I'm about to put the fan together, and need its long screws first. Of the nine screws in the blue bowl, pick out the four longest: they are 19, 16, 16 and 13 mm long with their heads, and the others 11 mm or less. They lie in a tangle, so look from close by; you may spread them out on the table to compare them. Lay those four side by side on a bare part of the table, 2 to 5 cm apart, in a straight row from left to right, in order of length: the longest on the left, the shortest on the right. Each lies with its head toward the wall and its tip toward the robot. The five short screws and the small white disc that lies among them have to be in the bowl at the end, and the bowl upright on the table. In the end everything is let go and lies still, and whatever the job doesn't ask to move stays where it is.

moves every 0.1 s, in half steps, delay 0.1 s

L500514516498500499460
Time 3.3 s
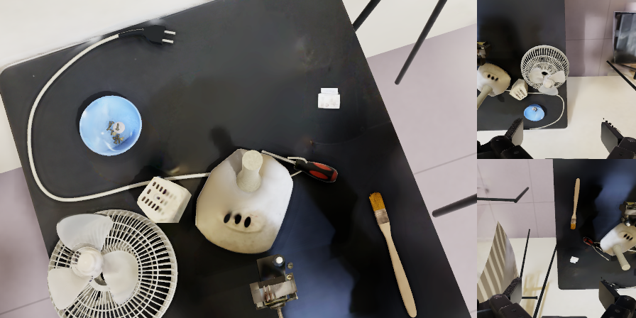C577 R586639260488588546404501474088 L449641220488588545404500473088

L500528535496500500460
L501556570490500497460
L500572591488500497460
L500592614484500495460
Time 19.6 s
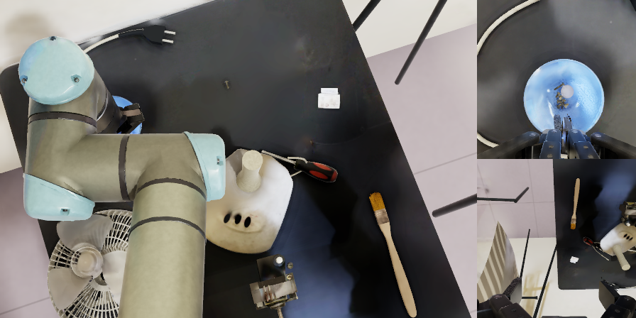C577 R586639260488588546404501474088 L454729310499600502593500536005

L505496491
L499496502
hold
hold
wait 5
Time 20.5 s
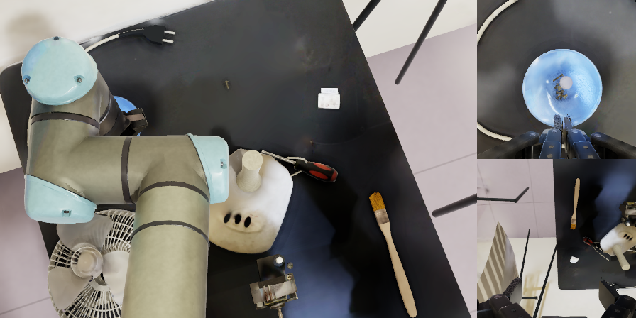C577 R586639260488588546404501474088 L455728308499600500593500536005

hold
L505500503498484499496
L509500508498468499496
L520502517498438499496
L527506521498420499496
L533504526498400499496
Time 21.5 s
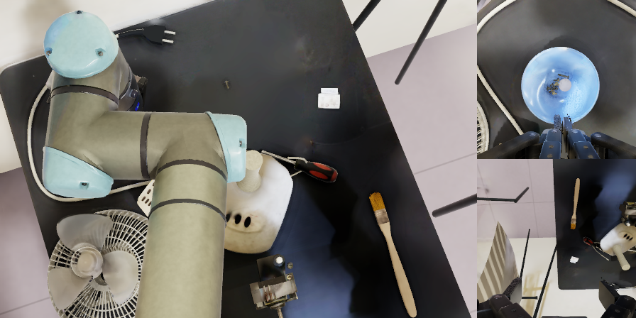C577 R586639260488588546404501474088 L462727315500600499527501596005

L535506527497392501496
L535504527496392502496
L534504529496390502496
L532506528496392502496
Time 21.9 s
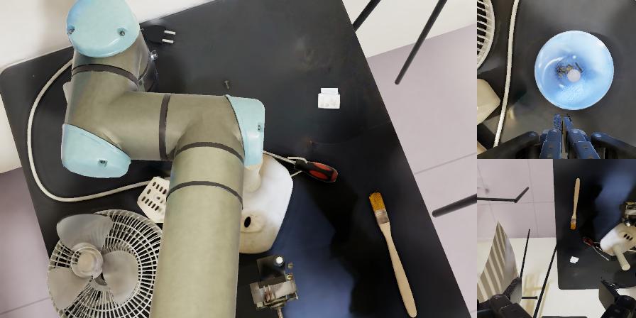C577 R586639260488588546404501474088 L469727320501600498459502591005

L532506528497392501496
L535506527496392502496
L535506527496390502496
L535506527496390502496
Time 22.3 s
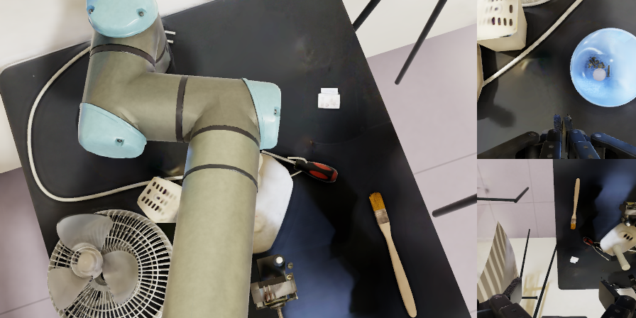C577 R586639260488588546404501474088 L474727326501600497410502544005

L535506527496392502496
L535512527495394504496
L533518526495396504496
L526548520496420502496
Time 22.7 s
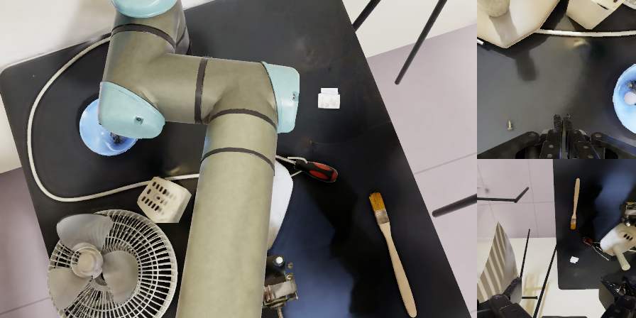C577 R586639260488588546404501474088 L480728330502600496401501485005

L520572514499442502496
L510572506499474502496
L504552500499488502496
L501532498
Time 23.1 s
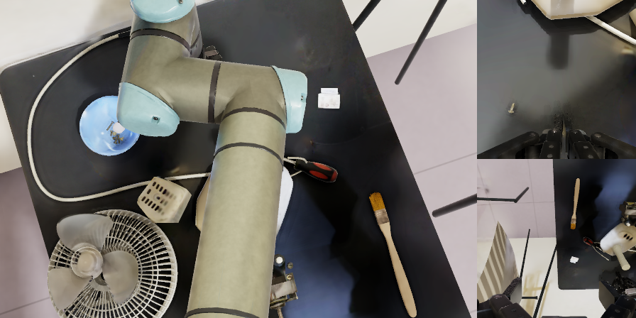C577 R586639260488588546404501474088 L483738333502600496416499445005

L501528498
L501518498
L501512498
L501506498
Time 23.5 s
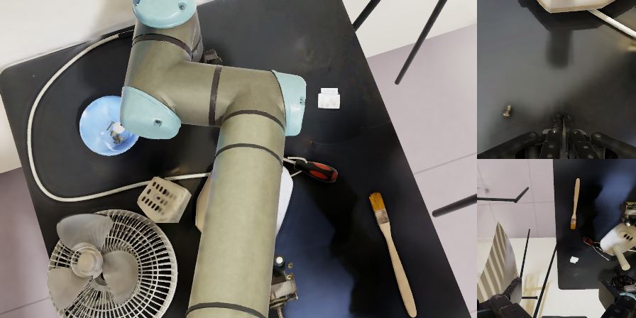C577 R586639260488588546404501474088 L483741333502600496416499445005

L501506498
L501506498
L501506498
L501504498
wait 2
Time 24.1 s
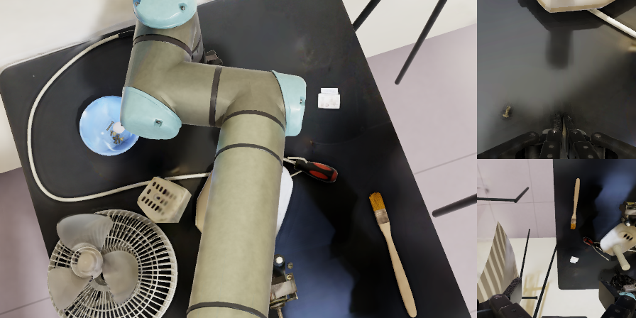C577 R586639260488588546404501474088 L483742333502600495416499445005

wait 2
L500500500500500500514
L500500500500500500507
L500500500500500500507
hold
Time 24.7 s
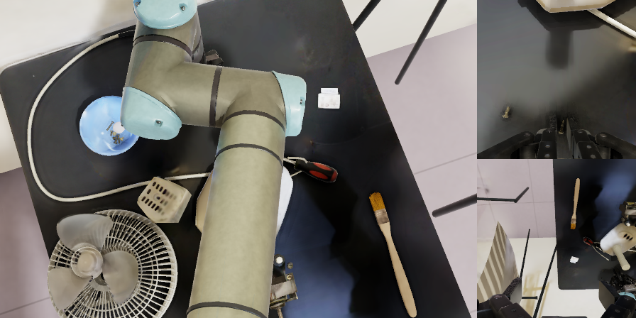C577 R586639260488588546404501474088 L483742333502600495416499445014

L500478500500500500506
L500454500500500500506
L479420492498512499506
L457400486497524498500
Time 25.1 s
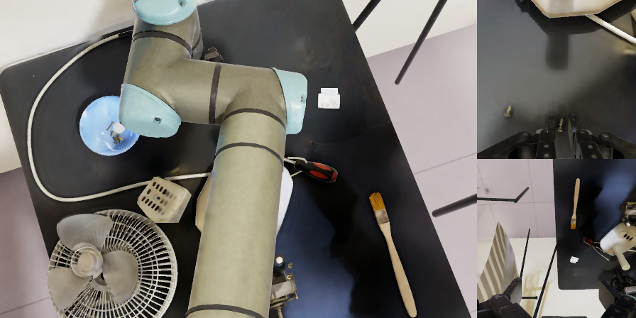C577 R586639260488588546404501474088 L483738333502600494416498446018

L407426469492552498500
L375460457489572498500
L360498450488580497500
L372510453487572495500
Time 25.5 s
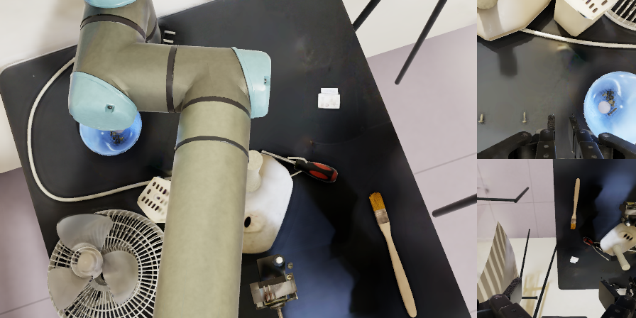C577 R586639260488588546404501474088 L467727327500599489403497477018

L406514466490552494500
L434514475493538496500
L469506489497518498500
L484502495498506499500
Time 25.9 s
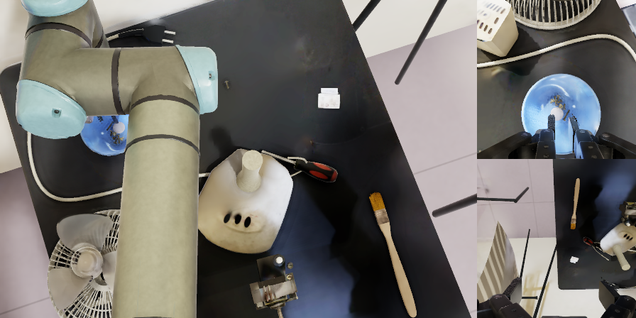C577 R586639260488588546404501474088 L451729321499599483400500509018

hold
hold
hold
hold
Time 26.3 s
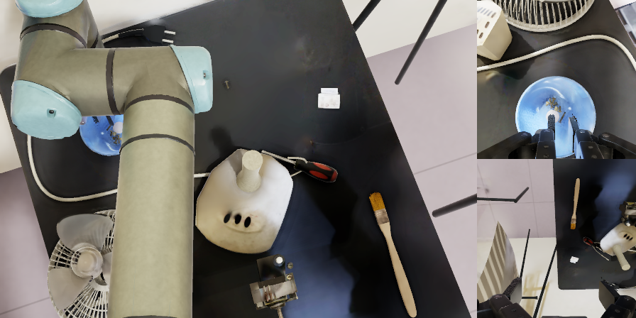C577 R586639260488588546404501474088 L450730320499598482401501510018

L498518499497500501493
L499538497495500501493
L499552497495502501493
L501550498
L502538501
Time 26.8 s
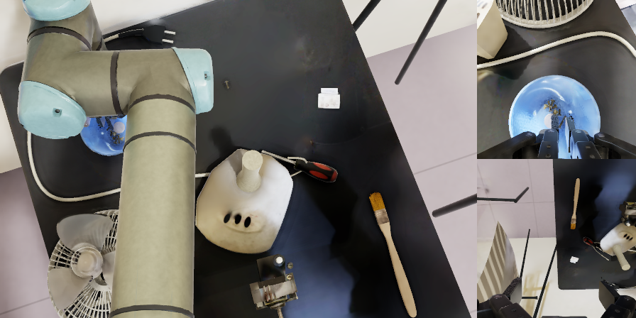C577 R586639260488588546404501474088 L449735320498598480401500510011

L503528499
L502516501
L501512498
L500506500
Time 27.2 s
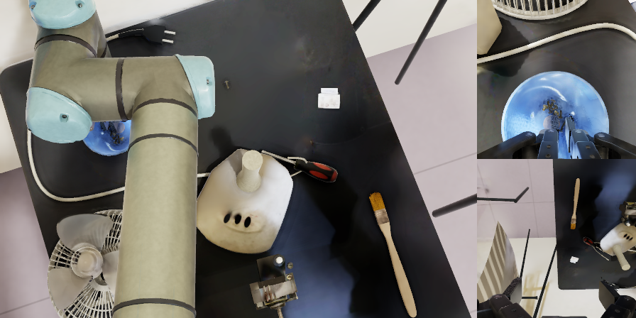C577 R586639260488588546404501474088 L450741320498598480401500511011

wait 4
L500500500
L500502500
hold
hold
L501502498499500502490
L501502498499500502490
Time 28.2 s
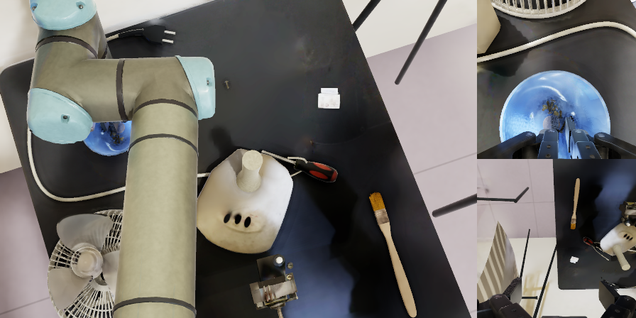C577 R586639260488588546404501474088 L449741320498598480401500511011

L501502498499498502490
hold
L500490500501500498500
L500480500
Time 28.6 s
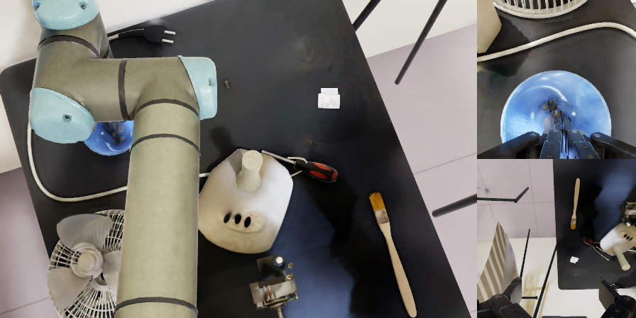C577 R586639260488588546404501474088 L450741320497598480401499511004

L499458502511500497497
L500438504520498498497
L506434525527500497497
L512440542529500498497
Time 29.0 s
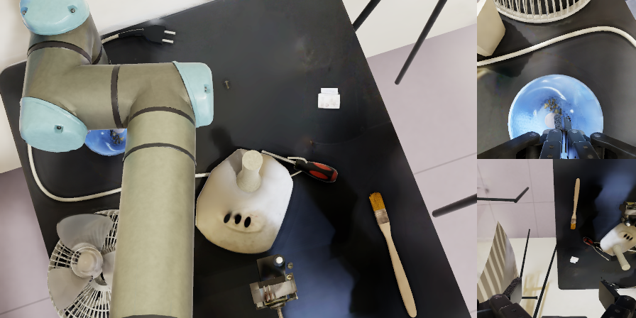C577 R586639260488588546404501474088 L450736320499599485401500511004

L517462547522500499497
L515476537514500499497
L508488521507500500497
L503494511
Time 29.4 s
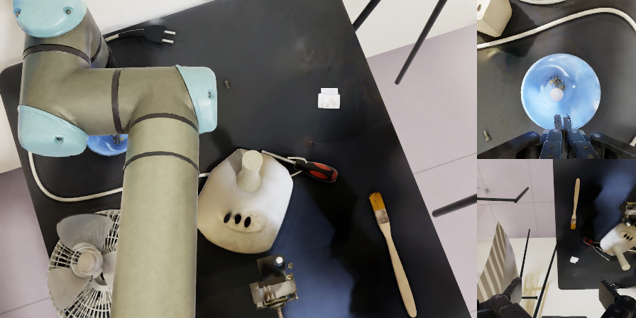C577 R586639260488588546404501474088 L452729327500600498401500511004

hold
L501494503
L501494503
L501494503
L499494502
L500496500
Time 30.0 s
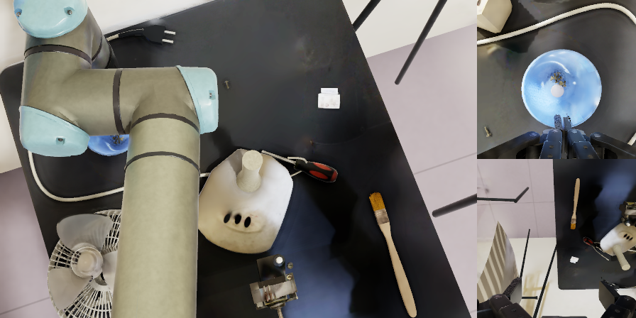C577 R586639260488588546404501474088 L452728328500600500401500511004

hold
hold
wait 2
L511502502498486499497
L521500503498474499497
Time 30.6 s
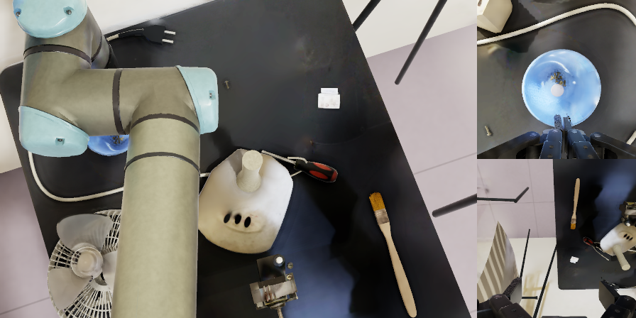C577 R586639260488588546404501474088 L452728328500600500401500510004

L543500506496448500497
L556504507496434500497
L570504511495414501497
L574506509495408501497
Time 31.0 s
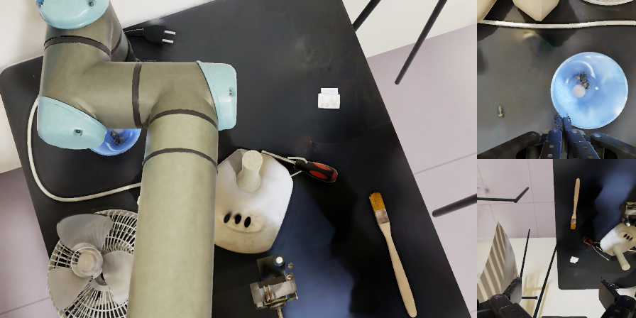C577 R586639260488588546404501474088 L460727329500600498403500477004

L574522509493408500497
L569540508495416501497
L547560507496444500497
L527566505497468501497
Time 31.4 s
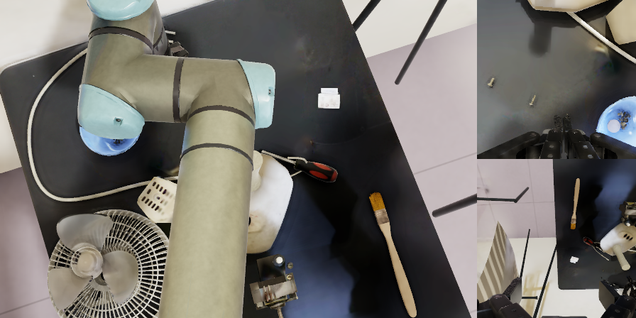C577 R586639260488588546404501474088 L473732331501600495429498430004

L505556499498492499497
L503540499
L500524500
L500522500
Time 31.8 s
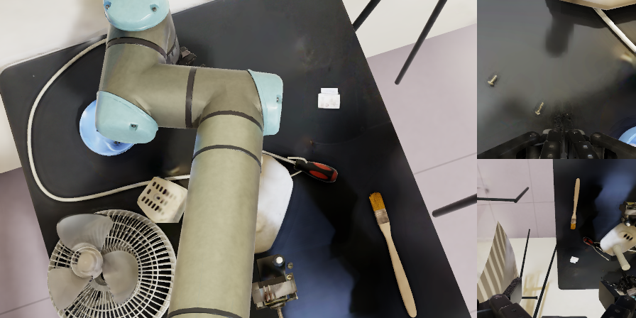C577 R586639260488588546404501474088 L475739331502600495435497424004

L499514497
L499510497
L499506497
hold
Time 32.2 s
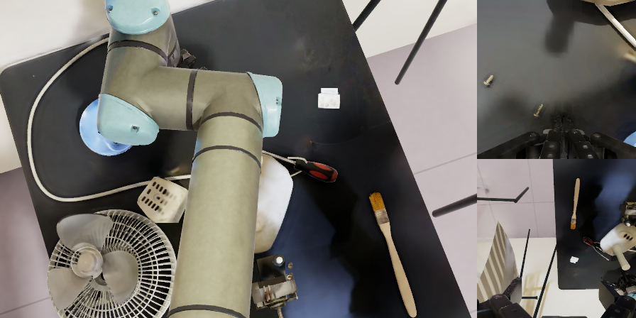C577 R586639260488588546404501474088 L475742331502600495435497424004

hold
L500502500500500500514
L500502500500500500508
L500500500500500500508
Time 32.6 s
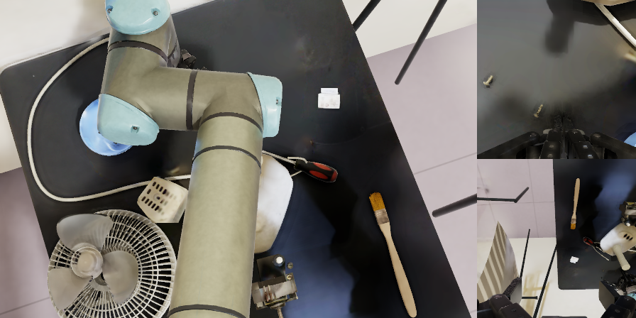C577 R586639260488588546404501474088 L475742331502600495435497424009

hold
L500480500500500500506
L500458500500500500506
L490422497500516500506
